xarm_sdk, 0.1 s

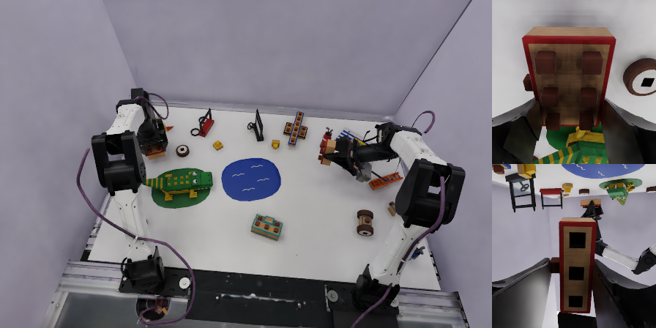R 422 -211 171, 15 79 -59, -97 23 6, 42. L 456 420 59, 23 9 -97, 41 -91 1, 63. Camera -135 50 882, 56 2 -83, 7 -100 3
right.set_servo_cartesian([421.9, -211.3, 171.0, 174.3, 53.8, -107.9])
right.set_gripper_position(396)
left.set_servo_cartesian([455.8, 419.9, 59.2, 179.4, -14.5, 24.2])
left.set_gripper_position(592)

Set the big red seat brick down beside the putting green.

right.set_gripper_position(0)
left.set_servo_cartesian([419.9, 382.1, 100.6, 179.5, -14.7, 23.7])
left.set_gripper_position(213)
